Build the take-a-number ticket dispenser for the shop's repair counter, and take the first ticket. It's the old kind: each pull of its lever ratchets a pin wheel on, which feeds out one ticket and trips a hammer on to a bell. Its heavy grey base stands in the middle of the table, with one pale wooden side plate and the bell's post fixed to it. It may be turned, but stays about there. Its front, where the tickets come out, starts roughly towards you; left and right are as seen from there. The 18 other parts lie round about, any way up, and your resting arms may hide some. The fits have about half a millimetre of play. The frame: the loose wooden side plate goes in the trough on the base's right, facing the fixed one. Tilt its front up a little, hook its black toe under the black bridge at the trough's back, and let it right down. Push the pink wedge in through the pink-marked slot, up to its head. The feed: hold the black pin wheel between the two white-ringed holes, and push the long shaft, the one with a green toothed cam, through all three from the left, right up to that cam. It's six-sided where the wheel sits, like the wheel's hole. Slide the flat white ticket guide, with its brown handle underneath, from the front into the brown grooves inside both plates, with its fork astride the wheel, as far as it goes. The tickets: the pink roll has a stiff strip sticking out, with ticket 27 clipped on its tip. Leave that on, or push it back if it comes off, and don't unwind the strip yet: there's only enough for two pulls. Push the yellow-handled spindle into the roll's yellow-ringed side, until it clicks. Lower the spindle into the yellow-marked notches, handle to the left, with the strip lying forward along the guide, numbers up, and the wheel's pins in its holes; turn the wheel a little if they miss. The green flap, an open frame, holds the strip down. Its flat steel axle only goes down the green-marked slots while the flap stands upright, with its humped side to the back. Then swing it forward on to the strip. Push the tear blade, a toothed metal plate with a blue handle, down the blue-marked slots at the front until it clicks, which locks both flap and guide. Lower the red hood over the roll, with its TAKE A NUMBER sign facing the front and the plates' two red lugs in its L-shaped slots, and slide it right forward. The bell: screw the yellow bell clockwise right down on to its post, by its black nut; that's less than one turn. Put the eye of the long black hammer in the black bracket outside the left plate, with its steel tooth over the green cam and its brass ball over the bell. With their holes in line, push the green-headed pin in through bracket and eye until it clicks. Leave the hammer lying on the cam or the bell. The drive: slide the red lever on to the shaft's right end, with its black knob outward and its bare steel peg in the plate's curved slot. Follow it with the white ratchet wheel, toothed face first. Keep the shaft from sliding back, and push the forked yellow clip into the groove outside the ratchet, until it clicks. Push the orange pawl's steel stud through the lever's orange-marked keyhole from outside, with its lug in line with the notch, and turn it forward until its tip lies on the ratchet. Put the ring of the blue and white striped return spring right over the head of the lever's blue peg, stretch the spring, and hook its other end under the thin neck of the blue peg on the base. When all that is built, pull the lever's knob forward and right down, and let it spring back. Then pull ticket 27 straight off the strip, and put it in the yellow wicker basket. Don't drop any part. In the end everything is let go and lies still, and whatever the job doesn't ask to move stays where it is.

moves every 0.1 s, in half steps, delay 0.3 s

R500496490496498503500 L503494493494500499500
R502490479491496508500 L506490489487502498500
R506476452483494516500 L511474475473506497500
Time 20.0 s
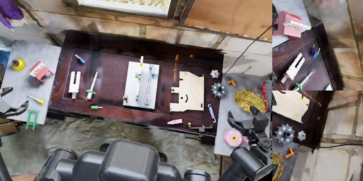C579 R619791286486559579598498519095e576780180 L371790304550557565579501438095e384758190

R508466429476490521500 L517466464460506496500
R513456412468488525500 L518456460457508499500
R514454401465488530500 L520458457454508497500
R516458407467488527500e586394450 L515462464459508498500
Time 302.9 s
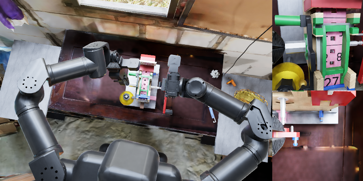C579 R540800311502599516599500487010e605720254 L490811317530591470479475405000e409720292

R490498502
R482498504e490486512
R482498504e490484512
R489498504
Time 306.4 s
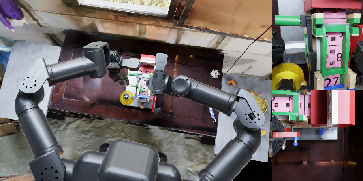C579 R526799313501599517599501488010e596716262 L490811317530591470480476405000e409720292

R492500502
R492500502
R494500501
hold
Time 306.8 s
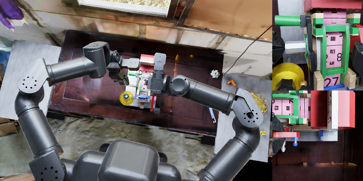C579 R525799313502599517599500488010e595716263 L490811317530591470480476405000e409720292

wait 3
R498500500500500500514
R498500500500500500508
R500500500500500500506
hold
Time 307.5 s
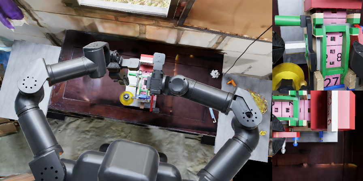C579 R524799313502599516599500488011e594716264 L490811317530591470480476405000e409720292

hold
hold
hold
hold
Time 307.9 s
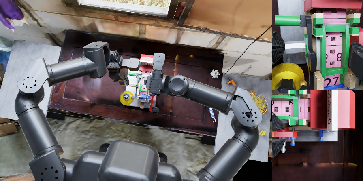C579 R524799313502599516599500487016e594716264 L490811317530591470480476405000e409720292

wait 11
R498490498
R497480496
R497462495
R501450494
R529448504499484496500
R556454513494470493500
R599478533492454489500
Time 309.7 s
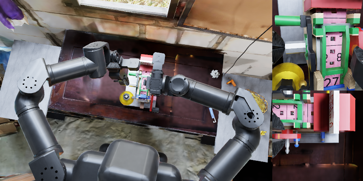C579 R523794312501599516599501488017e595714263 L490811317530591470480476405000e409720292

R621504543489438486500
R642524546486434482500
R642530546486432482500
R641536542484432483500
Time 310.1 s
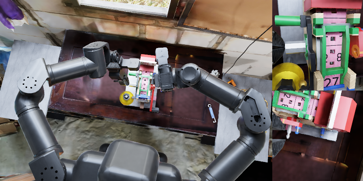C579 R534788314501599511599497516017e596709262 L490811317530591470480476405000e409720292

R636544537482432483500
R651550540481422479500
R681556547478406474500e511434485
R704566550474392471500e515446483
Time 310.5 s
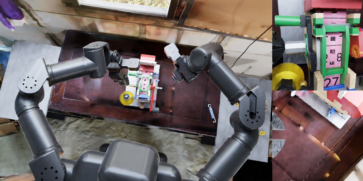C579 R555795322506600507584492554017e592711265 L490811317530591470480476405000e409720292

R721574543469378468500e521468481
R725582521462374463500e521494483
R722590497455376458500e518522488
R702590479457396458500
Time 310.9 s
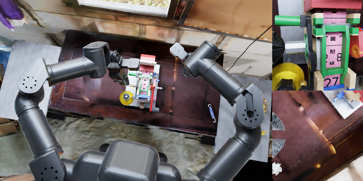C579 R569804332508599511567487573017e592707265 L490811317530591470480476405000e409720292

R670584473464422464500e504554499
R613564485479454478500e498554502
R562544504492478491500
R533526510499488496500
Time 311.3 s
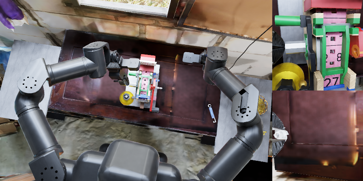C579 R602819337523597503502497600017e594711264 L490811317530591470480476405000e409720292

R522518506500494498500
R511508504
R507502503
R504498501
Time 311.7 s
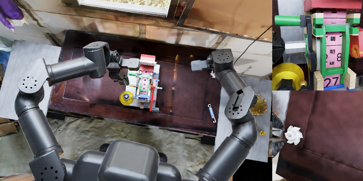C579 R610825337526597502491501600017e593717264 L490811317530591470480476405000e409720292

R504498501
R504498501
R507498503
R507498503
R507498503
R504500501
hold
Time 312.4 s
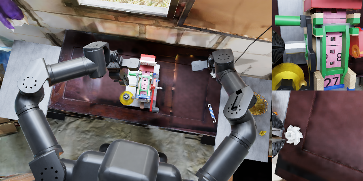C579 R610826337526597502491501600017e593719265 L490811317530591470480476405000e409720292

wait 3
R502500502502498498530
R502500500502500498530
R500498500500500500523
R502498502500500502509
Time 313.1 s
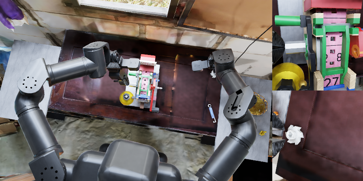C579 R611826338526596502490501600020e593719265 L490811317530591470480476405000e409720292

R502498502
hold
hold
hold
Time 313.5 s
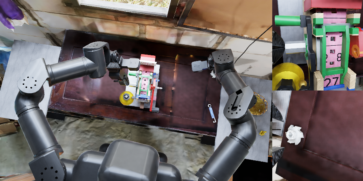C579 R611826337527596502490501599046e593719265 L490811317530591470480476405000e409720292

R504512501
R509526502
R510538500
R511540502
R511536502
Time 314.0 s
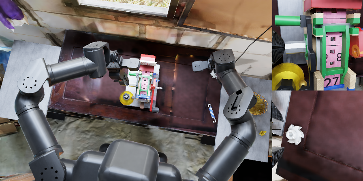C579 R612827338526596502490500600046e592720265 L490811317530591470480476405000e409720292

R508534500
R506526501
R504522501
R503514504
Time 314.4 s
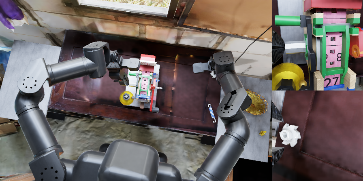C579 R614835338526596502490500600046e589727265 L490811317530591470480476405000e409720292

R500510502
hold
hold
hold
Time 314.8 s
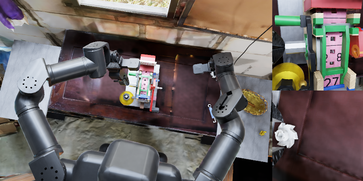C579 R615839338526596502490501600046e587732266 L490811317530591470480476405000e409720292

hold
hold
hold
R500500500500500500460
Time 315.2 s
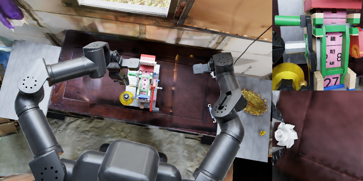C579 R615839338526596502490500600046e587732266 L490811317530591470480476405000e409720292

R500500500500500500460
R500500500500500500463
R500500498500498500480
R502500498500500498480
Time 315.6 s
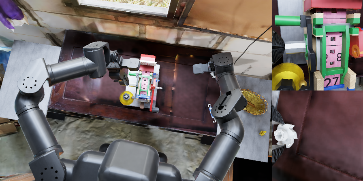C579 R615839338526596502490500600030e587732266 L490811317530591470480476405000e409720292

R502500498498500498480
hold
hold
hold
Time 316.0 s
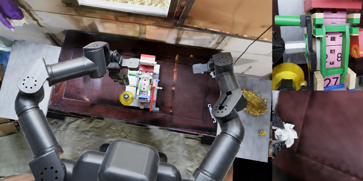C579 R614839338526596503490500599021e587732266 L490811317530591470480476405000e409720292

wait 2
R500490500
R499480504
R498458511
R499444515
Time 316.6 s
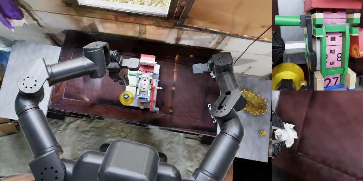C579 R614839338527596502490501599021e587732266 L490811317530591470480476405000e409720292

R485430505
R470426494
R441422469
R418422449e551416461
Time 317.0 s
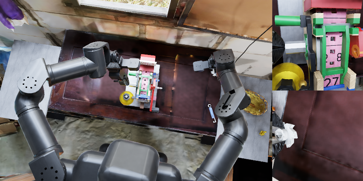C579 R613831339527596501490501600021e589725266 L490811317530591470480476405000e409720292

R406422438e546426458
R400422441
R407440454504498520490
R414460460503500536490
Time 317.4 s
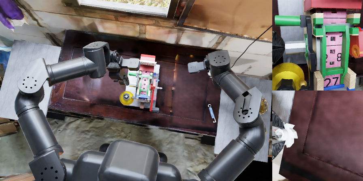C579 R603816331528596501491502600021e598709261 L490811317530591470480476405000e409720292

R433484471502506551490
R435498483504506560490
R446508485505508562490
R447508482503508563490e542560444
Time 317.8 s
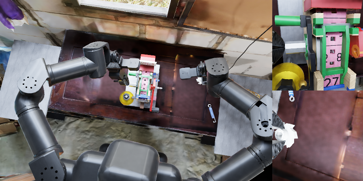C579 R585806321510599501491499600021e606702252 L490811317530591470480476405000e409720292

R447508482503508563490e531566453
R449510482503510563490
R448510484502510561490
R452510483500508561490
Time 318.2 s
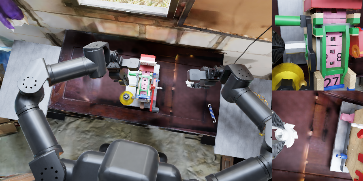C579 R571807317466594504497495600021e614711241 L490811317530591470480476405000e409720292

R451512481500508561490
R453516479500508559490
R455516479501506555490e475592497
R460516482500506551490e467596497
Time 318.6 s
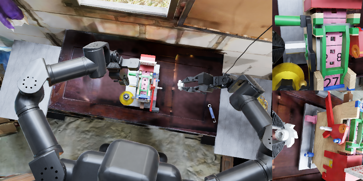C579 R559808314428568508505494600021e616724237 L490811317530591470480476405000e409720292

R463512489500506541490
R463514491500506531490
R463504499501504516490
R462504502
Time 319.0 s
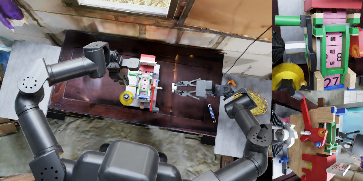C579 R550809310407536511511496599021e611740237 L490811317530591470480476405000e409720292

R469496506
R476496503
R490498502
R496498503
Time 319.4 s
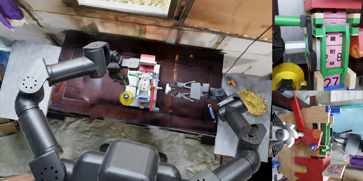C579 R543810310404526514513497599021e608747238 L490811317530591470480476405000e409720292

hold
hold
hold
R496502503502500498490
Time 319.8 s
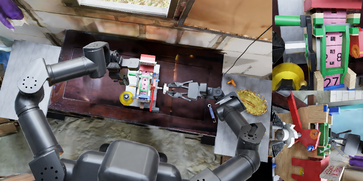C579 R540810310404526513513497599021e607746238 L490811317530591470480476405000e409720292

R492506502505500495490
R492504502
R494500499
R488498502504500499490
R480500502
R482498502504500501490
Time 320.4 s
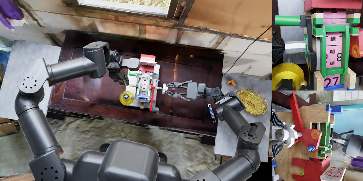C579 R539811310405528514513495599021e607746239 L490811317530591470480476405000e409720292

R484498501504500499490
R486500501504500499490
R486498501
R490500500504500499490
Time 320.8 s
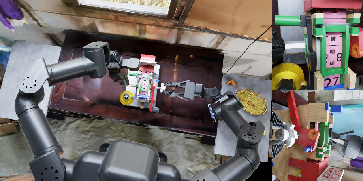C579 R537811311405528515513492599021e607746239 L490811317530591470480476405000e409720292

R492500500498500500490
R492498500490500502490
R492498500486500503490
R492498500486498503490
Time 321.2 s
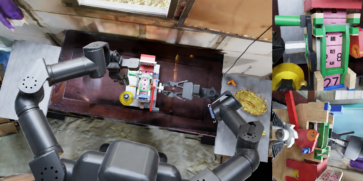C579 R534811311405528515513491599021e607746239 L490811317530591470480476405000e409720292

R492498500498498500490
R492498502510500498490
R494498501508500500490
R494498501
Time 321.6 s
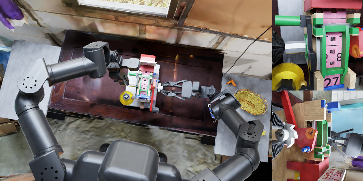C579 R533811311405528513513498599021e607746240 L490811317530591470480476405000e409720292

R494498499
R494498499
R494498499
R494498499
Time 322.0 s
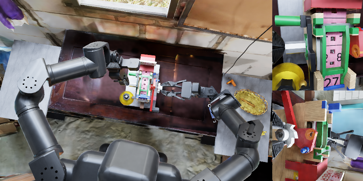C579 R533811311405528514513495599021e606746240 L490811317530591470480476405000e409720292

R494498499
R494498501
R496498501
R496498499
R496498499
R496498499
R496498501
R496498499494500501490
R496498499486500503490
R498498498490498502490
hold
R500498500506500499490
R500498502514500497490
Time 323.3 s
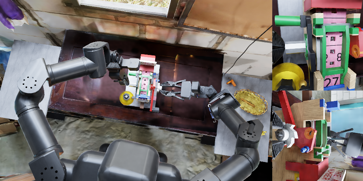C579 R532811311405528513513500599022e606746240 L490811317530591470480476405000e409720292

R502498502516500497490
R502498502516500499490
R502498500510500500490
hold
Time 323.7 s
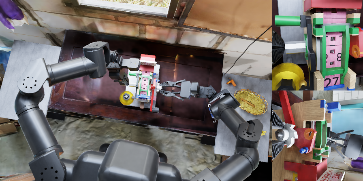C579 R532811311405528514513493599022e606746240 L490811317530591470479476405000e409720292

R502498500494500501490
R502498500488500500490
R502498500492498500490
hold
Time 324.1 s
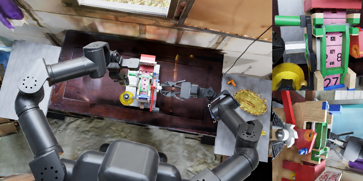C579 R532811311405528515513490599022e606746240 L490811317530591470479476405000e409720292

hold
hold
hold
hold
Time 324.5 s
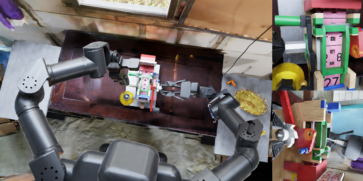C579 R532811311405528513512495599022e606746240 L490811317530591470479476405000e409720292

hold
R496498501
R492500502
R492500502
R490500502
R488500500
R490498500
R490498500
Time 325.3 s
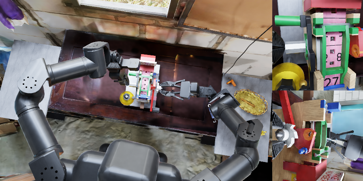C579 R531811311405528513512495599022e606746241 L490811317530591470479476405000e409720292

R488498500
R488500500
R490500500
R492500500
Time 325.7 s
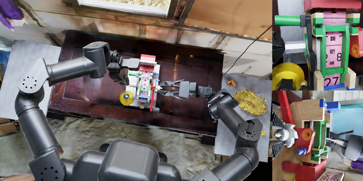C579 R530811311405528514513495599022e606746241 L490811317530591470479476405000e409720292

R494500499
R494500499
R496500501
hold
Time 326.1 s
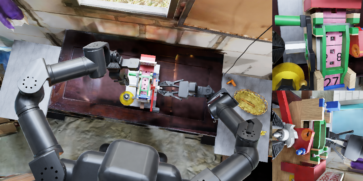C579 R530811312405528514513495599022e606746241 L490811317530591470479476405000e409720292

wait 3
R498500500500500500522
R498500500500500500522
R500500500500500500519
R502500500500500500508
R504500501
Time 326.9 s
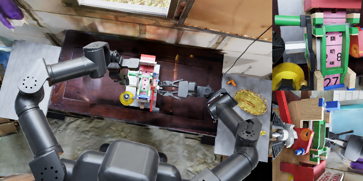C579 R529811312405528513512495599028e606746241 L490811317530591470479476405000e409720292

R506502501
R506502501
R506502501
R506502501
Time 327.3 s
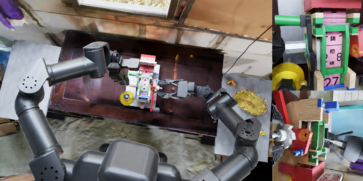C579 R528811312405528513511495599042e606746241 L490811317530591470479476405000e409720292

R506502501
R506502501
R504502501
R504502501
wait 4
R512498498500502498505
R520496496500502498505
R534490495
R540488494
R557490490497500495500
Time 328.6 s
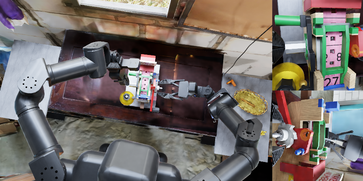C579 R530811311405528514513495599044e606745241 L490811317530591470479476405000e409720292

R567492486496502491500
R590504473489508474500
R608518458482510461500
R616512456483512457500e553434420
